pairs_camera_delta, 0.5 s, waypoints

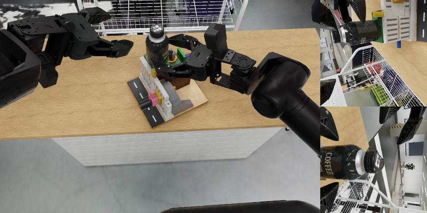R -9 -164 696, -82 -35 45, 53 -76 38, 80. L -94 -193 608, 58 -35 74, -63 -76 14, 85. Camera 827, 0 -45 -89

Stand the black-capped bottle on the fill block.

R: position x=+54 y=+19 z=-37 rotation rx=-0.2 ry=+0.2 rz=+0.3 grip=-1 | L: position x=+0 y=+0 z=+0 grip=+1
